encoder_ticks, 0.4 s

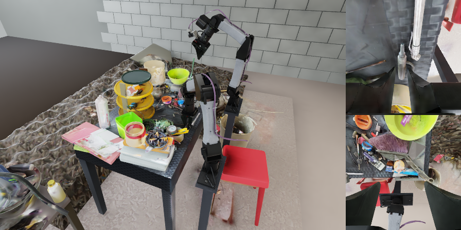R joints -10 84 111 -87 -5 -9, 274 -352 316, 50 -1 -87, 0 -100 1, 87. L joints -53 114 78 -51 4 41, 218 43 21, -2 -7 -100, -100 7 1, 23. Camera -94 985 807, 32 -74 -58, -92 -39 -1
1929,3008,3306,1063,1996,1945,87,1445,3340,2931,1465,2088,2514,23

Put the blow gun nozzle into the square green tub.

1929,3008,3306,1063,1996,1945,87,1445,3342,2928,1469,2088,2514,20
